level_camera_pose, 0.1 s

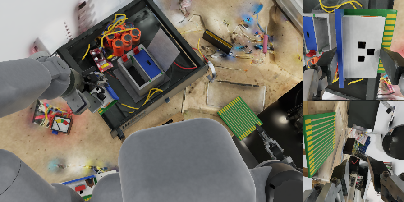R 351 1211 268, -48 14 87, -31 -95 -2, 31. L -155 1082 353, 28 94 20, -76 34 -55, 55. Camera 1293, 0 96 28, 100 0 0
R588803317452514587469405498031 L461771338528594520424534445055

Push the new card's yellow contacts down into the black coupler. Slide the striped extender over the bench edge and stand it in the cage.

R590809314460508591482402501030 L461771338528594520424534445014
